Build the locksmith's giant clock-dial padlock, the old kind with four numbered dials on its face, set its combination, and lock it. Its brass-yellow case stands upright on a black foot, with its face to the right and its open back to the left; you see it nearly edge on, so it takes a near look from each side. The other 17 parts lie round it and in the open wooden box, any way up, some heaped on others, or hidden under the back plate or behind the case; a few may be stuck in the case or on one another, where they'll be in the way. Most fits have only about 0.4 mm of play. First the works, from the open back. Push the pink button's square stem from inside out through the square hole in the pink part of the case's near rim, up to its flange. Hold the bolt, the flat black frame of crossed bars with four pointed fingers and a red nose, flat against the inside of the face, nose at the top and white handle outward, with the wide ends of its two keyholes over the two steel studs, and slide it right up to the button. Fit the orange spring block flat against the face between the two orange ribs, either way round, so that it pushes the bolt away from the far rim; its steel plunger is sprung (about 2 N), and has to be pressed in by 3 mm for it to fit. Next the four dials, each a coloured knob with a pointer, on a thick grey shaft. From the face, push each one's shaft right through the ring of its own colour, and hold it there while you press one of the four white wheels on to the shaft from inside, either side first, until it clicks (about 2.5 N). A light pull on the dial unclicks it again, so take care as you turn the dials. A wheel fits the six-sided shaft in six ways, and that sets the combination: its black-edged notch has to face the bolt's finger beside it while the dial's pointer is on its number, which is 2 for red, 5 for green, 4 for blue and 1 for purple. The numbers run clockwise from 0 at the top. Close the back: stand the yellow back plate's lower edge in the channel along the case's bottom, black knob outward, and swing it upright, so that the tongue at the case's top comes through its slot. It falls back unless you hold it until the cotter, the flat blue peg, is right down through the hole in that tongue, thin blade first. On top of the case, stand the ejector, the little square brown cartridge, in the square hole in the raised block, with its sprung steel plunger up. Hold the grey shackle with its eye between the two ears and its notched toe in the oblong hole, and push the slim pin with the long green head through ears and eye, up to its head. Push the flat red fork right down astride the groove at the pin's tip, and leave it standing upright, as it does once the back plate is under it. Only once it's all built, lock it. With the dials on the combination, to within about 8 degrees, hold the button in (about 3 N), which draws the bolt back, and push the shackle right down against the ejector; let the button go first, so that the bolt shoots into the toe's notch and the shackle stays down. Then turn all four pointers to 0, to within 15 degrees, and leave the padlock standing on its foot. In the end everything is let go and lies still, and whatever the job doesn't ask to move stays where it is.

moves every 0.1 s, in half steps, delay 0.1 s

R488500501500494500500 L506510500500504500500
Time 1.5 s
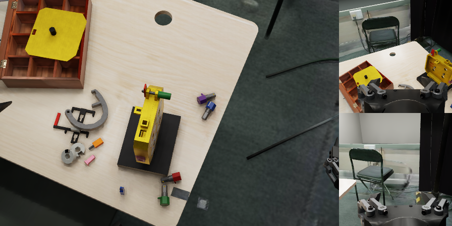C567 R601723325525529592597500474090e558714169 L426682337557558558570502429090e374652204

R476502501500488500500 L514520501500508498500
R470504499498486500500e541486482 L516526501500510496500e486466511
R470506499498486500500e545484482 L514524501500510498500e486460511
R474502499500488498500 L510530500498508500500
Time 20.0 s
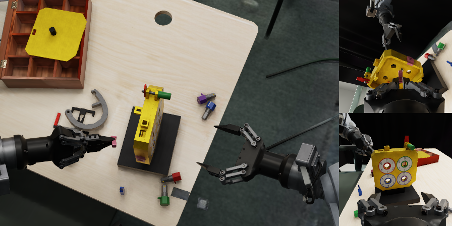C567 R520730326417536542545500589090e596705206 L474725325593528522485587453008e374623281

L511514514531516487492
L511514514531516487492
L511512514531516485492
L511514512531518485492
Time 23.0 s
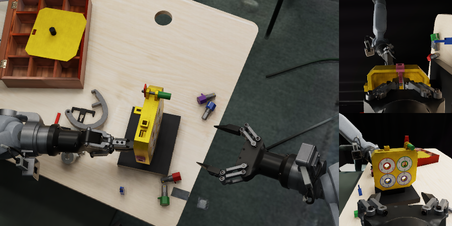C567 R520730326417536542545500589090e596705206 L488730324599500486500600499008e381667279

L504504504500532498492
L502502504500518500492e530508537
L500502506e509494520
L498504500
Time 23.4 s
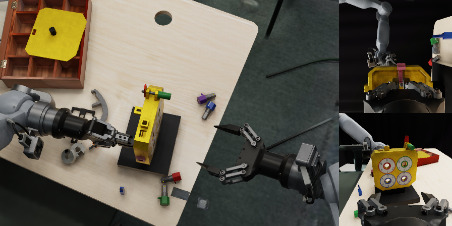C567 R520730326417536542545500589090e596705206 L489730324596499473501600499008e386672285

hold
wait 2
L502502500
L504500498
L506500498
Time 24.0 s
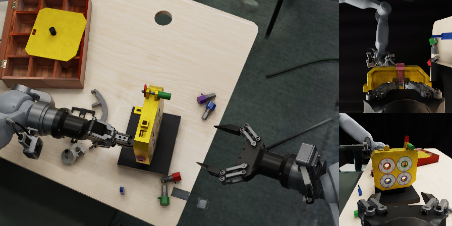C567 R520730326417536542545500589090e596705206 L489731324596499472500600499008e386671286

L508498498e503486516
L508498498e505484520
L500500500
hold
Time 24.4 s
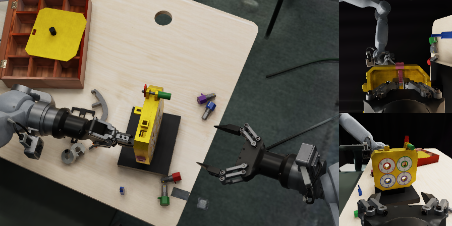C567 R520730326417536542545500589090e596705206 L489731324596500473500600499008e387669288

hold
hold
hold
L500498498500498500492
L498496496
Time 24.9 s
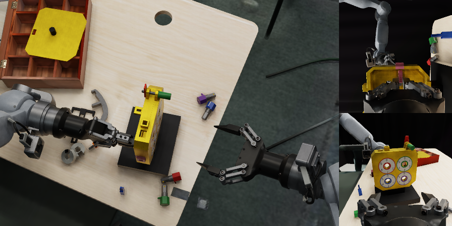C567 R520730326417536542545500589090e596705206 L489731324596499473500600499008e387669288

L498496492
L500498494
L500500494e501486512
L498500494e501482514
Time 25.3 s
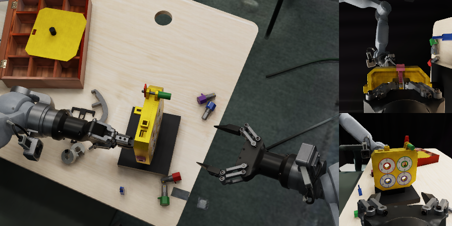C567 R520730326417536542545500589090e596705206 L489731324596499474501600499008e386668288

L498500490
L498500490
L499502488
L500500500500500500492
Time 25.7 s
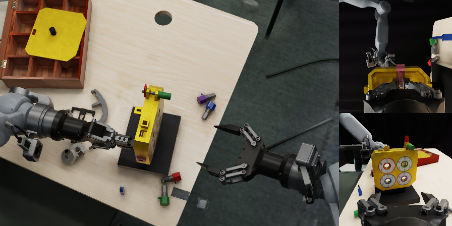C567 R520730326417536542545500589090e596705206 L489730323597499474500600500008e386666289

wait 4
L500500500
L500502502
L500502502498502500492
hold
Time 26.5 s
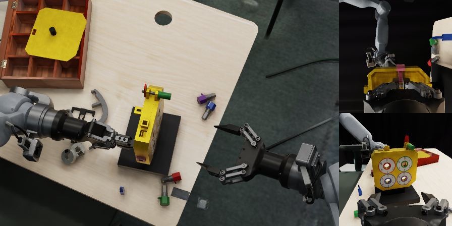C567 R520730326417536542545500589090e596705206 L489731323596499473501600499008e386666289

L500502500
Le505490514
L500500498e505488516
L498500496
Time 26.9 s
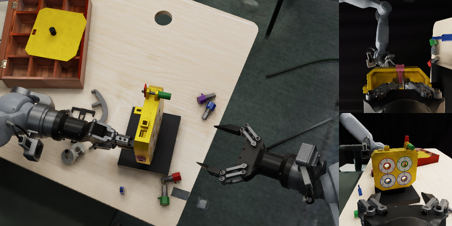C567 R520730326417536542545500589090e596705206 L489731323596499473501600499008e387665290

L498500494
L500500492
L500502490
L497502488
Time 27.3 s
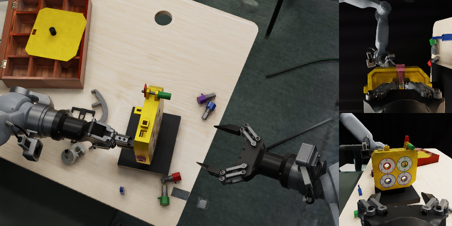C567 R520730326417536542545500589090e596705206 L489731323596499474501600499008e387664291

L500500500
L500500500500500500492
hold
hold
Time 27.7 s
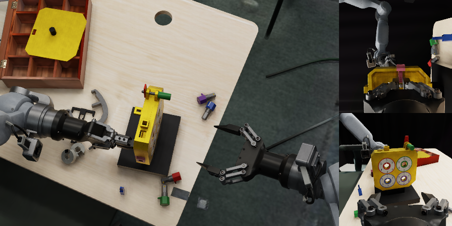C567 R520730326417536542545500589090e596705206 L489730323596499473501600499008e387664291

hold
hold
L500500500
L502502502
hold
L502502502498502500492
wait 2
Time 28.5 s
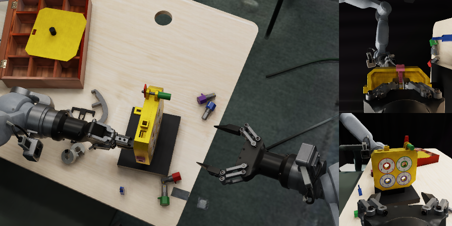C567 R520730326417536542545500589090e596705206 L489731323596499473501600499008e387664291

L500500498e505490512
L500500496e503486512
L498500494
L498498494
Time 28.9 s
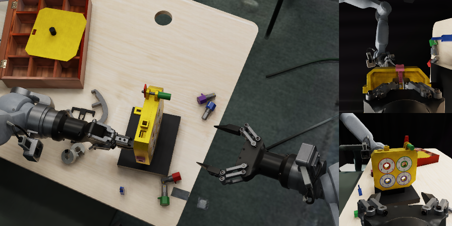C567 R520730326417536542545500589090e596705206 L489731323596499473501600499008e388663293

L498498492
L500500490
L500500500
L500500500500500500492
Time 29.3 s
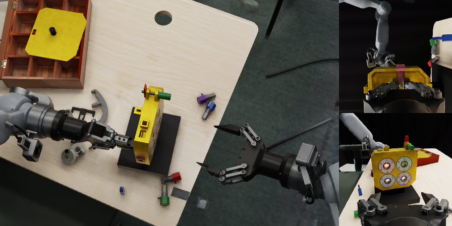C567 R520730326417536542545500589090e596705206 L489730323596499473501600499008e387663293

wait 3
L500500500
L502502502
hold
L502502500498500500492
hold
hold
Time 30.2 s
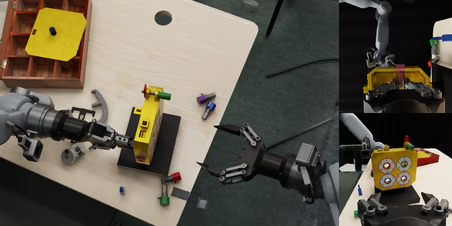C567 R520730326417536542545500589090e596705206 L489731323596499473501600499008e387663293

L500502498e507494512
L500502496e507492512
L498502494
L498500494
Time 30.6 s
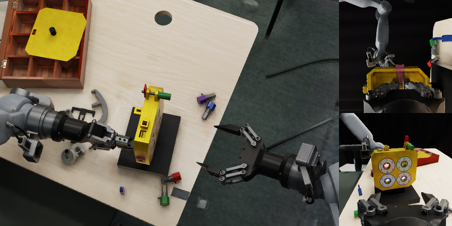C567 R520730326417536542545500589090e596705206 L489731323597499474501600498008e388662294

L498500492
L497500488
L500500500
L500500500500500500492
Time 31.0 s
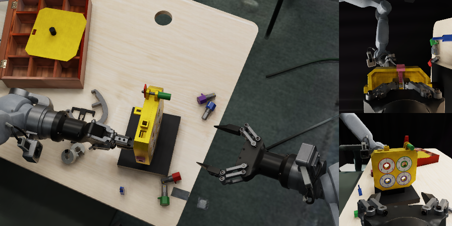C567 R520730326417536542545500589090e596705206 L489731323597499474501600499008e388661294

hold
hold
hold
L500500500
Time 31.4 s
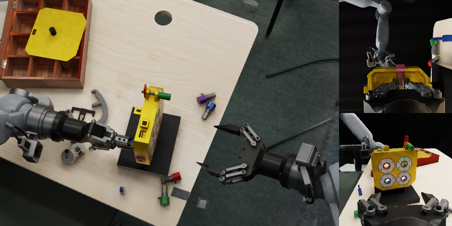C567 R520730326417536542545500589090e596705206 L489731323597499474501600499008e388661294

L500502502
L500502502500502500492
hold
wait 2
L500500498
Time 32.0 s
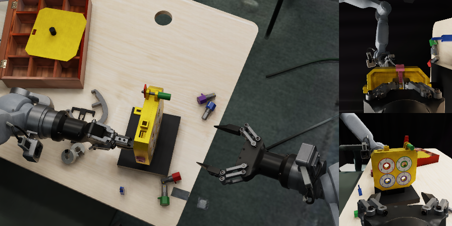C567 R520730326417536542545500589090e596705206 L489731323596499473501600499008e388662294

L500500496
L500500494e504492508
L500500492e504490510
L498500490
L497500488
L500500500
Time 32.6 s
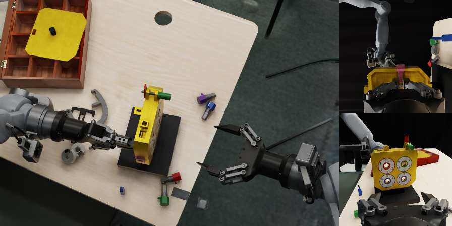C567 R520730326417536542545500589090e596705206 L489731323597499474501600500008e388660295

L500500500500500500492
hold
hold
hold
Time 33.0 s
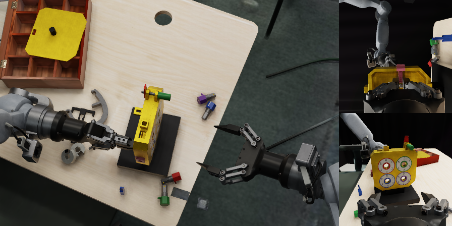C567 R520730326417536542545500589090e596705206 L489730323597499474501600499008e388660296

hold
L500500500
L502502502
L502502502498502500492
L502502502
L502502502
hold
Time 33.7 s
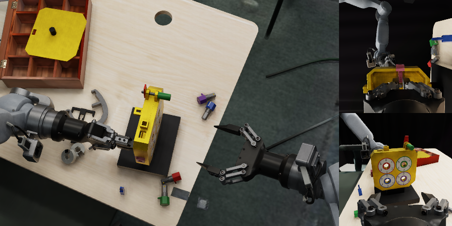C567 R520730326417536542545500589090e596705206 L489731323596499473501600499008e389661296

L500500498
L500500496
L500500494
L500500492
L500500490
L500500500
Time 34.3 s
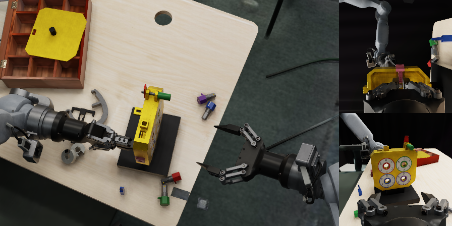C567 R520730326417536542545500589090e596705206 L489731323597499474501600499008e389660296

L500500500500500500492
hold
hold
hold
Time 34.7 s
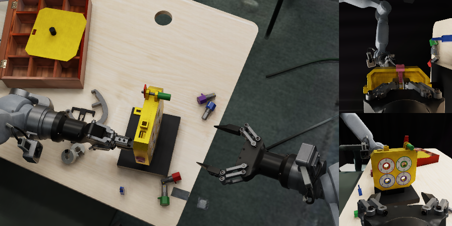C567 R520730326417536542545500589090e596705206 L489731323597499474501600499008e389660296

L500500500
L502500502
L502500502498502500492
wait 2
L502500500
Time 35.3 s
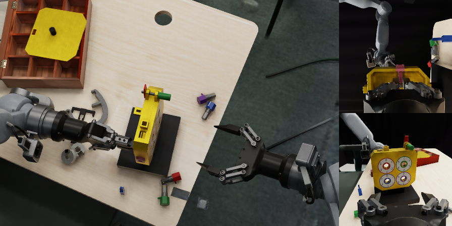C567 R520730326417536542545500589090e596705206 L489731323596499473501600498008e389661296

L502500498
L500500496
L500500494
L500500492
L500500490
L499500488e502492506
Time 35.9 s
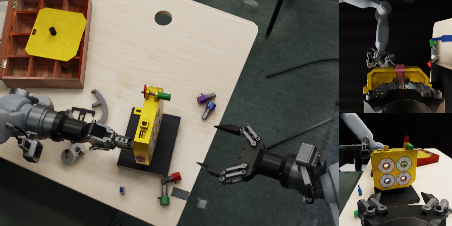C567 R520730326417536542545500589090e596705206 L489731323597499474501600499008e389660296

L500500500500500500492
hold
hold
hold
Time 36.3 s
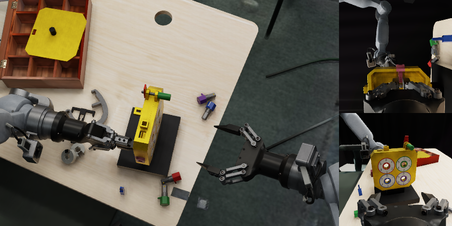C567 R520730326417536542545500589090e596705206 L489731323597499474501600499008e389659297

hold
L500500500
L502502502
hold
L502500502500502500492
L502498500
hold
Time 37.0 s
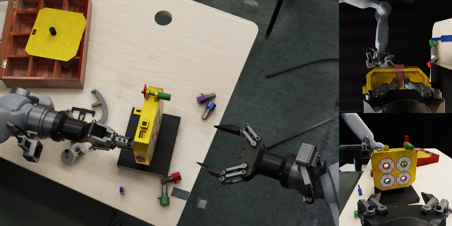C567 R520730326417536542545500589090e596705206 L489731323596499473501600499008e389660297

L502500498
L500500496
L500498494
L500498492
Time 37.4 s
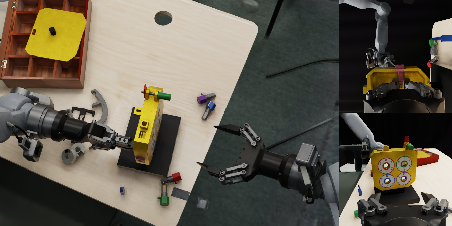C567 R520730326417536542545500589090e596705206 L489731323596499473501600499008e389660297

L500500490
L500500500
hold
hold
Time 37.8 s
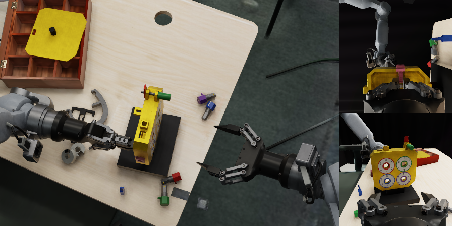C567 R520730326417536542545500589090e596705206 L489731323596499473501600499008e389660297

hold
hold
hold
L502500502
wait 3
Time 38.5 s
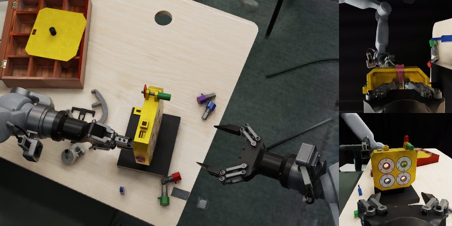C567 R520730326417536542545500589090e596705206 L489731323596499473501600499008e389660297

L502498500
L502498498
L502498496
L500498494
L500498492
L500498490
L499500488
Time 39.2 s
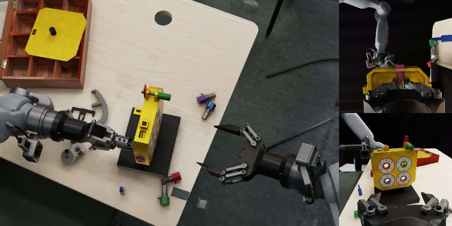C567 R520730326417536542545500589090e596705206 L489731323596499473500600499008e389659297

L500500500
L500500500500500500492
hold
hold
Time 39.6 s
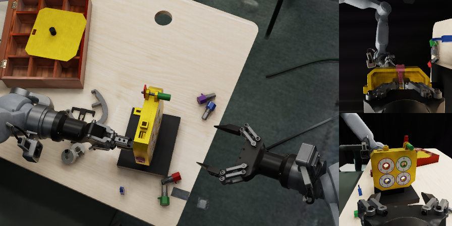C567 R520730326417536542545500589090e596705206 L489731323596499473501600499008e389659297

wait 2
L500500500
L502498502
hold
L502498502498500500492
hold
L502498500
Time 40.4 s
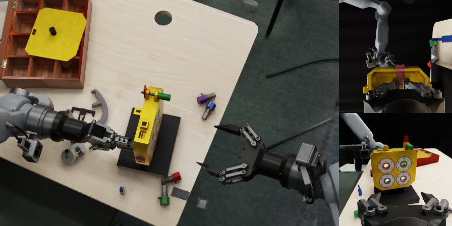C567 R520730326417536542545500589090e596705206 L489731323596499474500600499008e389659297

L502498498
L502498496
L502498494
L500498492
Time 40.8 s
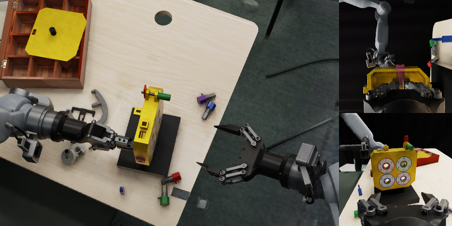C567 R520730326417536542545500589090e596705206 L489731323597500474500600499008e389659296

L500498490
L500500500
L500500500500500500492
hold
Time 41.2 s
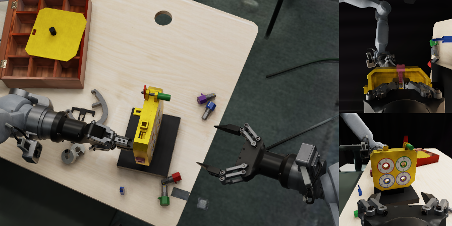C567 R520730326417536542545500589090e596705206 L489731323597499474500600499008e389659296

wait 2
L500500500
L502502502
L502502502498502498492
hold
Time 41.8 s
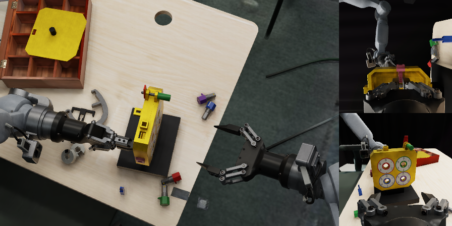C567 R520730326417536542545500589090e596705206 L489731323597499474500600499008e389659296

hold
L500500500
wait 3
L500500502500488502492
L500500504500474502492
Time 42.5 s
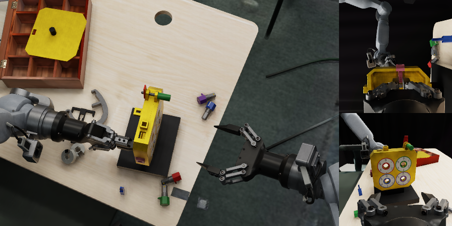C567 R520730326417536542545500589090e596705206 L489731323597499475501600499008e388659296

L500498498500470502492
L500498496500472502492
L502494496500484500492
L502496494
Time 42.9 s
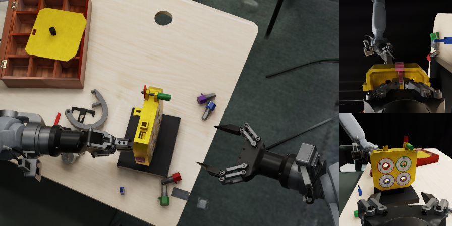C567 R520730326417536542545500589090e596705206 L489731324600501494499600499008e383655291

hold
L500498504
L500498504
L500498504
hold
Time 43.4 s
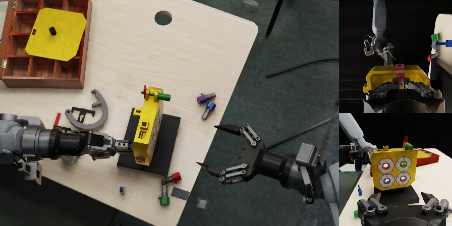C567 R520730326417536542545500589090e596705206 L489731323600501495499600499008e382655291

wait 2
L498500498
L498500496
L498500494
L498502492
L498502492
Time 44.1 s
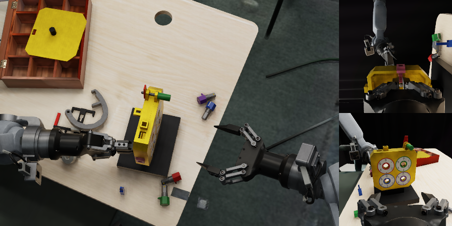C567 R520730326417536542545500589090e596705206 L489731323600500495500600499008e382654290

L498502492
L498502490
L497502488
L500500500
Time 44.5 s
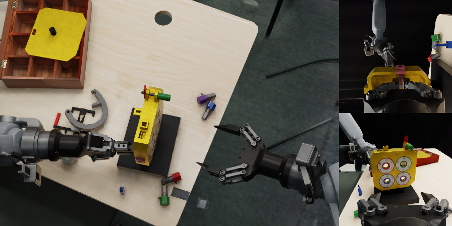C567 R520730326417536542545500589090e596705206 L489731322600501495499600500008e382654290

L500500500
hold
hold
hold
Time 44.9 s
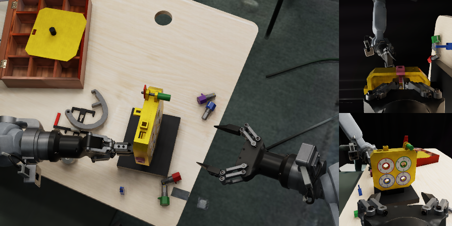C567 R520730326417536542545500589090e596705206 L489731322600501495499600499008e382654290

L500500496
L500500494
L500500492
L500500492
L500500492
L500500492
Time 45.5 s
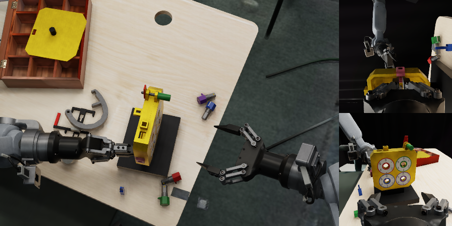C567 R520730326417536542545500589090e596705206 L489731321600501495499600500008e382654290

L500500494
L500500496
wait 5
L500500500
hold
hold
hold
L500500500500500500520
L500500500500500500520
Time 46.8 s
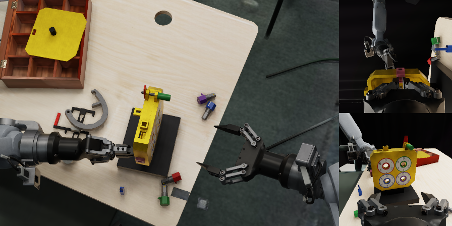C567 R520730326417536542545500589090e596705206 L489731321600501495499600499009e381654290

L500500500500500500516
L500502500500500500505
hold
hold
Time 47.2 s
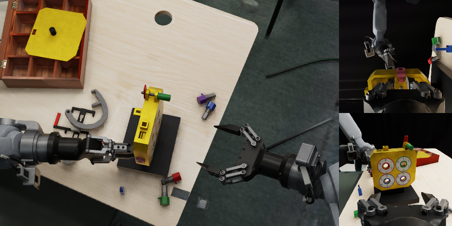C567 R520730326417536542545500589090e596705206 L489731321600500495500600499026e382654290

hold
L500502504500504500500
L498502508500506500500
L499502512500506502500
L497502514500506502500
L497500518502506500500
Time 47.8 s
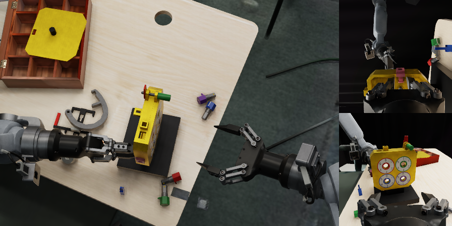C567 R520730326417536542545500589090e596705206 L489731321600500491500600498026e383655291

L497500518
L497500518502504502500
L497498518502506502500
L497498522502506500500
